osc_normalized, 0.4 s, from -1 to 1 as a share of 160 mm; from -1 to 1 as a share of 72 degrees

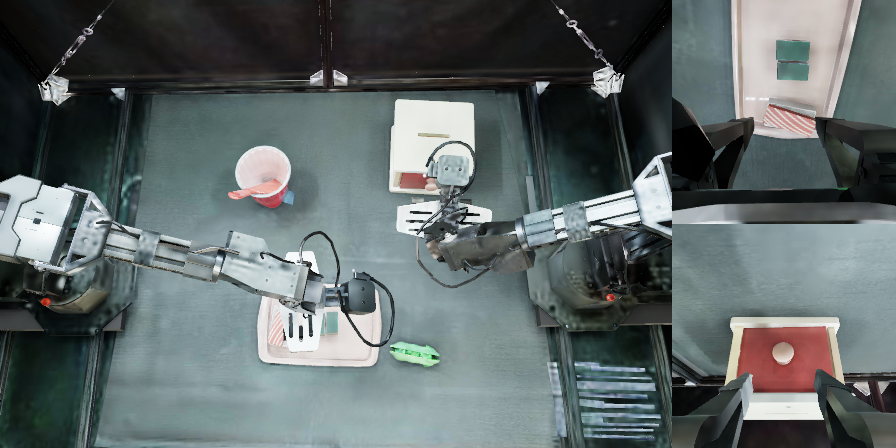R 116 -193 113, 64 -4 -76, 7 100 0, 46. L -76 47 116, 0 1 -100, -100 -5 0, 54. Camera -234 -24 1031, 32 1 -95, -1 -100 -1

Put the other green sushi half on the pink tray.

[0.000, 0.000, 0.000, 0.000, 0.000, 0.000, -0.39, 0.005, -0.002, 0.007, 0.000, 0.000, 0.000, -0.68]
